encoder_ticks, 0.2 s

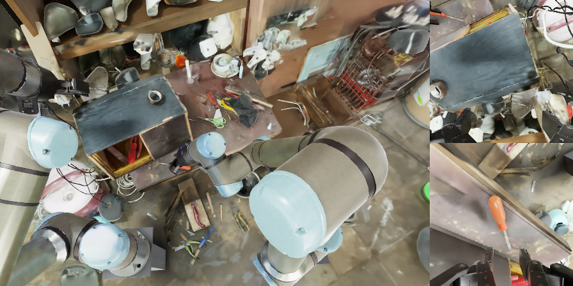R joints 122 -79 138 -180 -74 -24, 311 134 72, 26 49 -83, -88 48 1, 36. L joints 72 -128 112 -103 -82 -16, 367 366 419, 49 0 -87, -1 100 -1, 88. Camera -103 -9 954, 48 -2 -88, -6 -100 -2
3435,1152,3619,2,1203,1772,36,2867,595,3325,876,1117,1868,88

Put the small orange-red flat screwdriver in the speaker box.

3359,1139,3661,2,1306,1618,36,2867,595,3325,876,1117,1868,88
